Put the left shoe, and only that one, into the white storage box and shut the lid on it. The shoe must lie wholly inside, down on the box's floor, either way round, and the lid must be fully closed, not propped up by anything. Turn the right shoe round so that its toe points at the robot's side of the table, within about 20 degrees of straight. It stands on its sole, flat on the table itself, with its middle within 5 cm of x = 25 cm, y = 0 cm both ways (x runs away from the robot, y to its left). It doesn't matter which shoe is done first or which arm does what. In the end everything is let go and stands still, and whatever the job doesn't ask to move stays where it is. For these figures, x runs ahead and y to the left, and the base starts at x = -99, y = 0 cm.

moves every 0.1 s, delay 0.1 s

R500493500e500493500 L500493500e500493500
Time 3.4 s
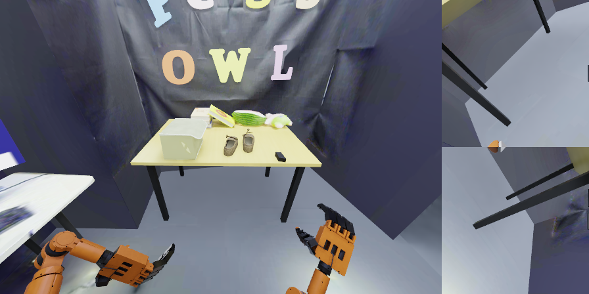C530 R606680364485578561401492486114e604643249 L399693349467525591594502533121e387641255 E500530

R499485500e500486500 L501485501e501486501
R499480500e500482500 L502481501e501482500
R500481499e500482499 L501481501e500482500
R500481499e500482499 L501481500e500482500
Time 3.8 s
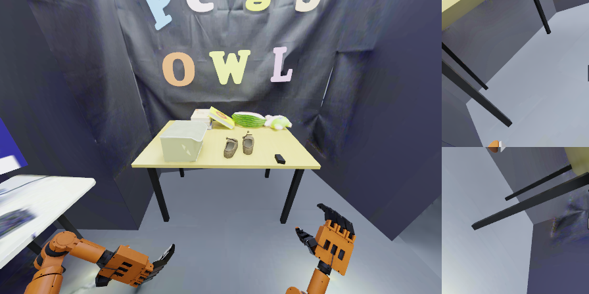C530 R606680364485578561401492485114e604644249 L399693348467525591594502533121e387642255 E500530

R499481500e500482500 L501481500e501482500
R499481500e500482500 L501481501e501482501
R500481500e500482500 L501481501e500482500
R500482500e500482500 L501481500e500482500
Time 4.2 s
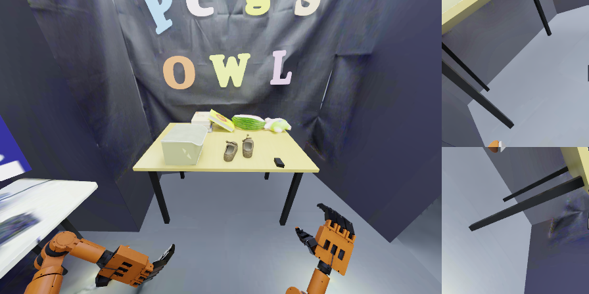C530 R606680364485578561401492485114e604644249 L398693348467525591594502533121e387642255 E500530

R500482499e500483500 L501482500e501483500
R500481500e500483500 L501482500e500483500
R499481500e499482500 L501481501e500482500
R499482500e499482500 L501481501e500482501
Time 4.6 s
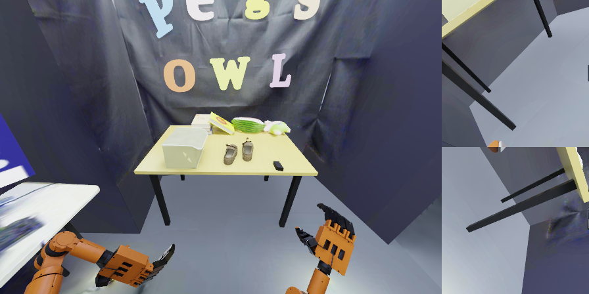C530 R606680364485578561401492485114e604644249 L399693349467525591594502533121e387642255 E500530

R499482500e500482500 L501481500e501482500
R500482500e500482500 L501482500e501482500
R500481500e500482500 L502482501e500482500
R500481500e500482499 L501481501e500482500
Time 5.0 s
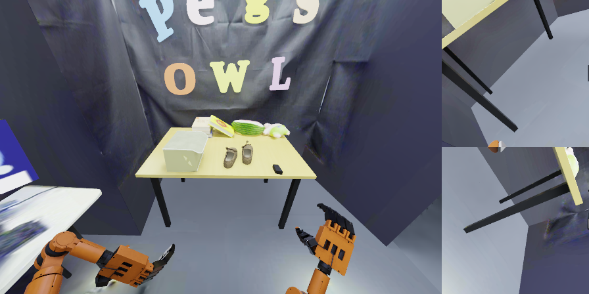C530 R606680364485578561401492485114e604644249 L399693349467525591594502533121e387642255 E500530

R499482500e500483500 L501481500e501483500
R499482499e500483500 L501481500e501483500
R500481500e500482500 L501482500e500482500
R500481500e500482500 L501482501e500482500
